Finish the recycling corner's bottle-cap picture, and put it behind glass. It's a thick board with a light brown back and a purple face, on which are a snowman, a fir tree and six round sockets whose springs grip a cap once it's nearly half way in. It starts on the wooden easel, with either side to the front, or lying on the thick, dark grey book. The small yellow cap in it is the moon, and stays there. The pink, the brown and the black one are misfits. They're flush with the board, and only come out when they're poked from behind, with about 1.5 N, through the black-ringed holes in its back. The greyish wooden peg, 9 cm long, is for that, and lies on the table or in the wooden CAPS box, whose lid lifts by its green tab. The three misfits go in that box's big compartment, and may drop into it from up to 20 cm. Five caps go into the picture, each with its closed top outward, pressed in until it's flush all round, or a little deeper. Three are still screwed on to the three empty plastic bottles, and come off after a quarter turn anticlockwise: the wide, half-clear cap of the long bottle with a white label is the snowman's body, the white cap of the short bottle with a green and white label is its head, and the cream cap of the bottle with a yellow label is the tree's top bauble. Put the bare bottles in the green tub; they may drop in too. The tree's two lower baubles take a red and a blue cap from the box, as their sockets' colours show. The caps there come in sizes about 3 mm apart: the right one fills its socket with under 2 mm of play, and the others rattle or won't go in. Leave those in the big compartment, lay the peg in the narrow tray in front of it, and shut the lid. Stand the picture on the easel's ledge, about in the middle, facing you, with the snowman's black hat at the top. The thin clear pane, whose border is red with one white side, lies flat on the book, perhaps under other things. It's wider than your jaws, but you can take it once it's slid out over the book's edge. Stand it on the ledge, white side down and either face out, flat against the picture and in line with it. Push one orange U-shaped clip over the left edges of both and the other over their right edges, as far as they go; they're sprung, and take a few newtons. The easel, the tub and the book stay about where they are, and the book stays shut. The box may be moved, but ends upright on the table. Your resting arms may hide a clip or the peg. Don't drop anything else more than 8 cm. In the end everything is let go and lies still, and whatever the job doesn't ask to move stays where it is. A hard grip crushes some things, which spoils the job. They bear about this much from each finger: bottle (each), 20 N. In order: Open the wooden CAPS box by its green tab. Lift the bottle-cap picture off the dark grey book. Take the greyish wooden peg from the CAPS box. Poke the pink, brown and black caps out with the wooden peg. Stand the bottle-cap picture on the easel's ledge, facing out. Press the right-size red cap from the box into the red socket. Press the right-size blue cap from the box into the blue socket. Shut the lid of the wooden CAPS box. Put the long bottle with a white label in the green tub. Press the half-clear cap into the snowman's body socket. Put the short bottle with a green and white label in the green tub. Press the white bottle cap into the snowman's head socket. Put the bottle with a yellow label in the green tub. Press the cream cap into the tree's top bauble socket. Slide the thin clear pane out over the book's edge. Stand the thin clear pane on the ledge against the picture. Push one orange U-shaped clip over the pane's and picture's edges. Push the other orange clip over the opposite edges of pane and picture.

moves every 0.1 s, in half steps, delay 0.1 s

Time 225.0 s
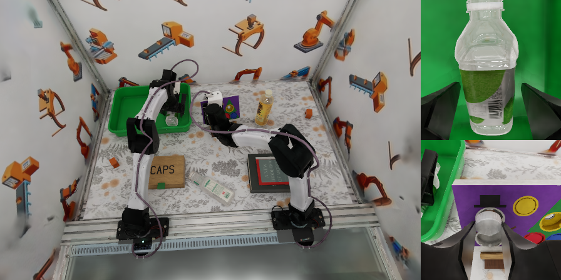C559 R499704416482531593598498520032 L451731432501593538599503489081

R502496506
R498496506
R498498506
R496496506
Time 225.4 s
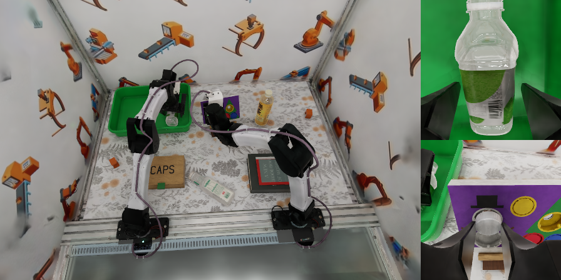C559 R500704417483531593598498519032 L451731432501593538599503489081

R498494506
R496492508
R498492506
R496492506
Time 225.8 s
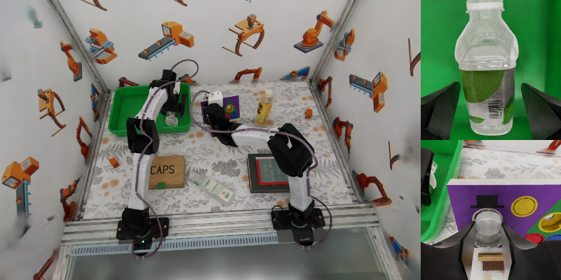C559 R500705417483531593598498519032 L451731432501593538599503489081

R498494504
R498494504
R498492504
R498494504
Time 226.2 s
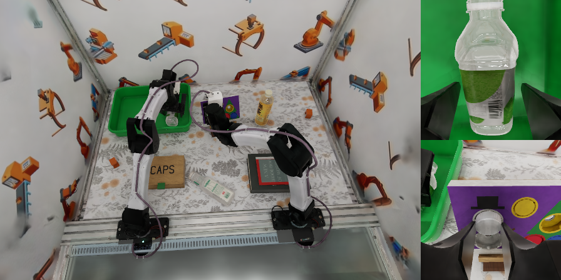C559 R500705417483531593598498519032 L451731432501593538599503489081

R498494504
R500494502
R500494502
R500494502
R498494502
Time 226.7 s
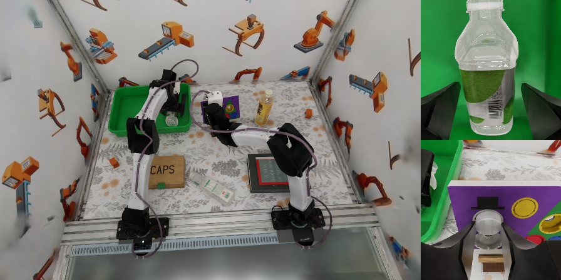C559 R499704417483531594598498519032 L451731432501593538599503489081

R500496502
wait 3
R502506500496506508500
R504510498491510518500
R502512498492504502500
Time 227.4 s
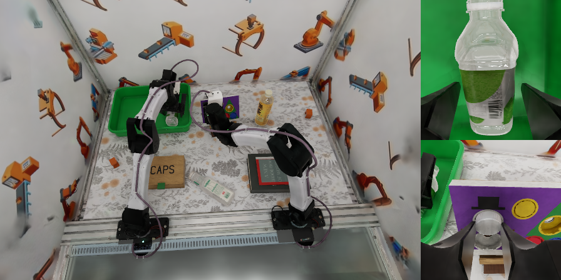C559 R499704418482530594598499519032 L451731432501593538599503489081

R498514498493498482500
R500512500490500494500
R504512502488506509500
R502510498490504508500
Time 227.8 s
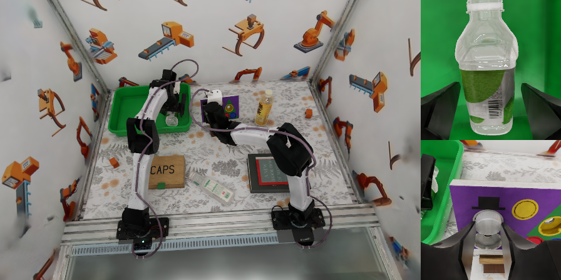C559 R499703418483531594598499518032 L451731432501593538599503489081

R500508498490502500500
R500510496492500498500
R502508496492500498500
R502508496494500498500
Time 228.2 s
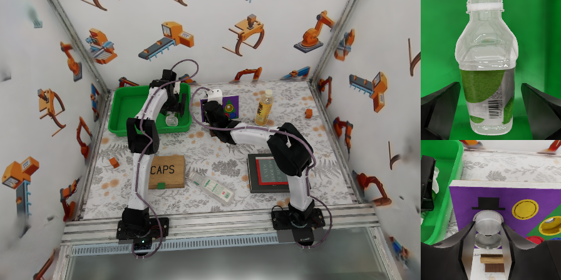C559 R499703418483532593598500517032 L451731432501593538599503489081

R502508496494500498500
R502510496494500498500
R502510496494500500500
R502508496
R502508496
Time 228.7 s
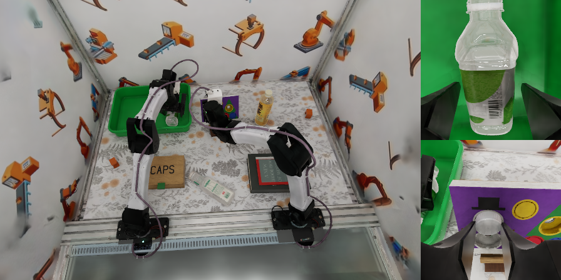C559 R499703418483532593598500517032 L451731432501593538599503489081

R502508496
R502508496
R502508496
R502508496
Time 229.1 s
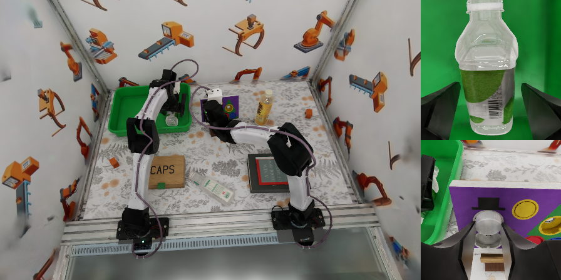C559 R499703418484533593599501517032 L451731432501593538599503489081

R502508496
R502508496
R502508496
R502504498496504500500
R502496500496508502500
R506496504494512508500
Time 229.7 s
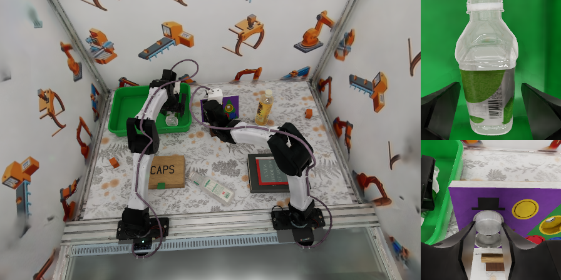C559 R499703418484534593599502517032 L451731432501593538599503489081

R506494508493514516500
R502490510498506498500
R498492510503496476500
R499494514503498482500
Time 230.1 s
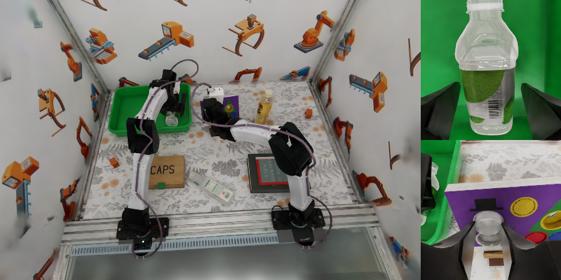C559 R499704418485539591599505514032 L451731432501593538599503489081

R501494516502502496500
R501494516504504502500
R499494516506504502500
R501494516506504502500
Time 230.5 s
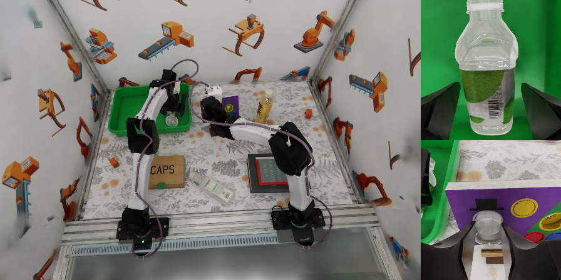C559 R499704418485541590599501515032 L451731432501593538599503489081

R501494516506504502500
R501494516506504502500
R501494516506504502500
R499494514506504502500
R501496512506504502500
R502496510504504502500
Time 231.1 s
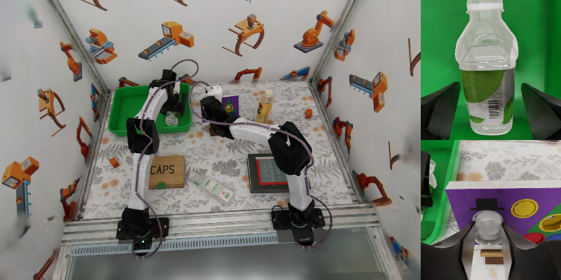C559 R499704419485541590599502515032 L451731432501593538599503489081

R502496506
R502498504
R502498502
hold
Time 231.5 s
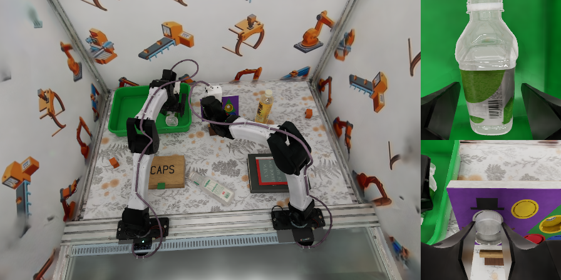C559 R499704420486540591599503514032 L451731432501593538599503489081

hold
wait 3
R500496500502506496500
R496494500504510494500
R498494500502514504500
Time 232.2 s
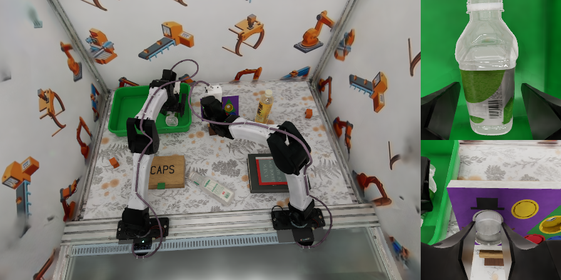C559 R499704420487539591599503513032 L451731432501593538599503489081

R500496498499512514500
R500498496500502496500
R498502496503492472500
R500506498501494480500
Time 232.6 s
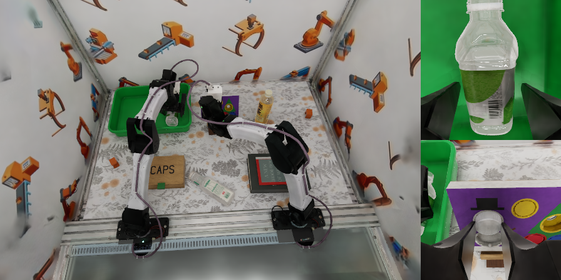C559 R498703421491538592600505508032 L451731432501593538599503489081

R502508498496498492500
R502508498
R502508496
R502508496
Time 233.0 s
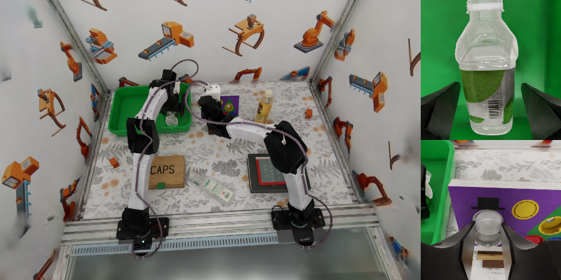C559 R498703422491537592600501509032 L451731432501593538599503489081

R502508496
R502508496
R502508496
R502508496
R502508496
R502508496
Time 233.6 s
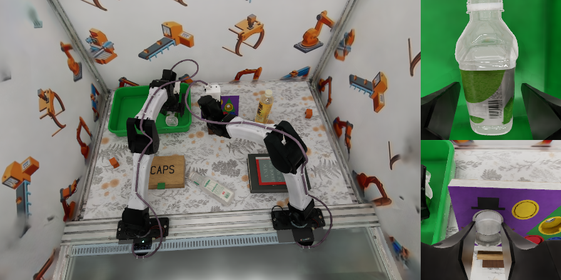C559 R498703422492538592600501509032 L451731432501593538599503489081

R502508496
R502508496
R502508496
R502508496
R502506496498504498500
R502502496498508498500
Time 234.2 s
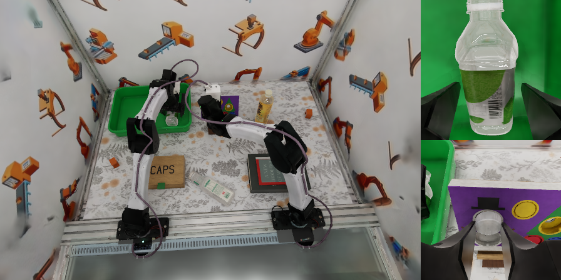C559 R498703422492538592600501509032 L451731432501593538599503489081

R498498498498510500500
R496490502502512504500
R498490504503514512500
R500492506503516520500
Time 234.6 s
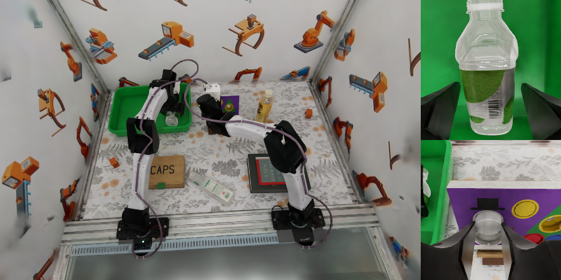C559 R499704422493541591600501507032 L451731432501593538599503489081

R500494506506508500500
R498498508507498478500
R500500510505500484500
R504504510502504496500
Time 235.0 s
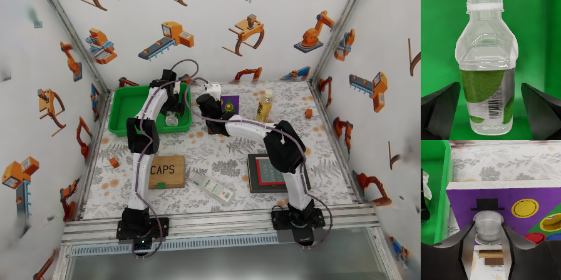C559 R499704422495541591600502505032 L451731432501593538599503489081

R502504506
R502504506
R502504506
R502504506
R502504506
R502504506
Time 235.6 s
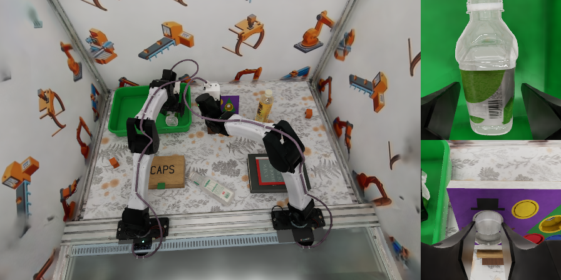C559 R498704423495541591600501505032 L451731432501593538599503489081

R502504504
R502504504
R502504502
R502504502
R502502502
R502502502
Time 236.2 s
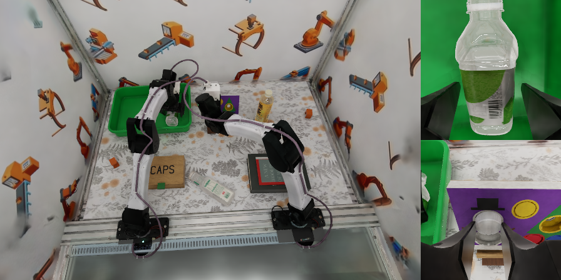C559 R498704423496540591600502504032 L451731432501593538599503489081

R502504502
hold
hold
hold
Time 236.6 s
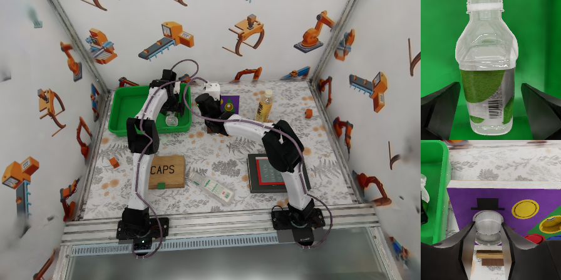C559 R499704424496540592600502503032 L451731432501593538599503489081

hold
hold
R500506496500508508500
R498512492501518516500
R496516490500506490500
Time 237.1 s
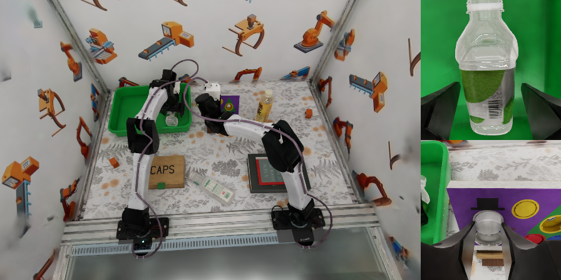C559 R499704424497539592600504501032 L451731432501593538599503489081

R495522488498492460500
R497524488495496482500
R501526488491504514500
R497522486492496498500
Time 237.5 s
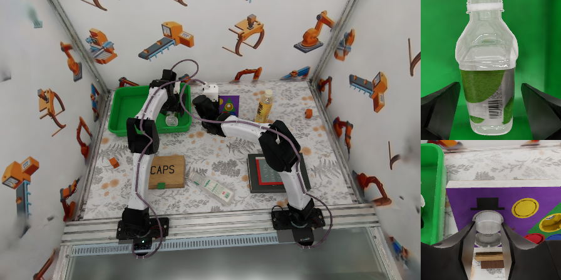C559 R498704424502537593600500498032 L451731432501593538599503489081

R495524484491484470500
R497518486491490486500
R500518490491502514500
R498514490490496500500
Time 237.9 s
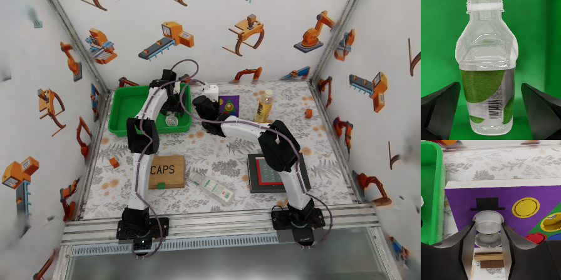C559 R499705424502537593600500498032 L451731432501593538599503489081

R494512492489488477500
R496510492491490488500
R500510494490498506500
R498510492492496504500
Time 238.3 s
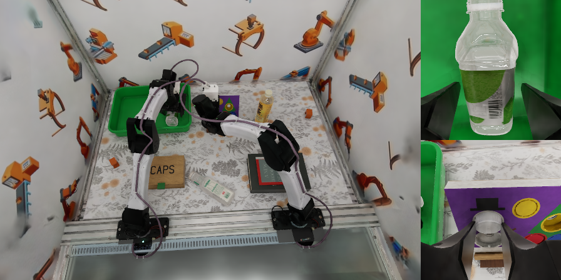C559 R498705425503538592600500497032 L451731432501593538599503489081

R496510490492494498500
R496508490492492494500
R496508490492492494500
R496508490492492494500
R496508490492492494500
R496508490492492494500
R496508490492494494500
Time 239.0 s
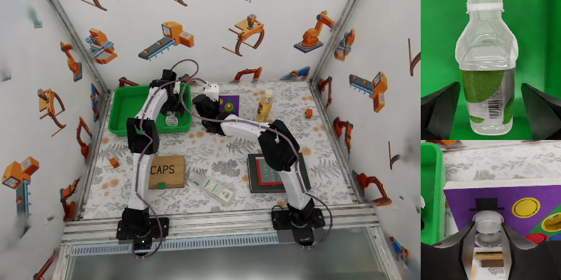C559 R498705425502539592600502497032 L451731432501593538599503489081

R498508490494494494500
R498508490494496496500
R498506490496496496500
R498504492
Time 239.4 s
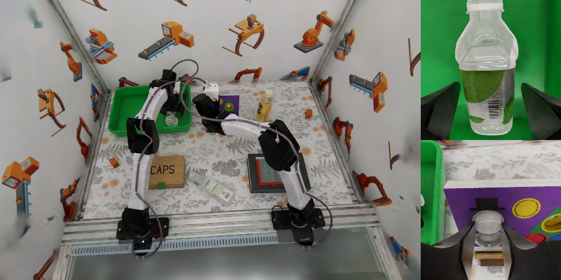C559 R498706425502540592600501498032 L451731432501593538599503489081

R500504492
R500504492
R500504492
R500504492
R500504494
R500504494
R500504494
R500504494
R500504494
R502508496494500500500
R508514500490500500500
R506512500488498495500
R506512500486498491500
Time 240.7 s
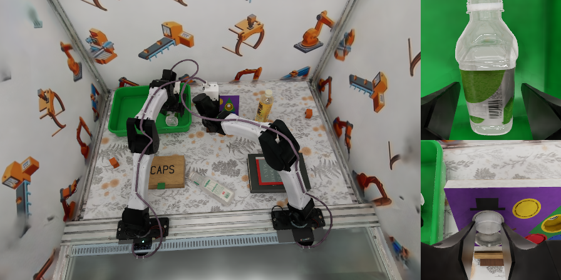C559 R498706425501541591600500499032 L451731432501593538599503489081

R506510500486498489500
R504510502487498487500
R502510504488500493500
R502510508490504502500
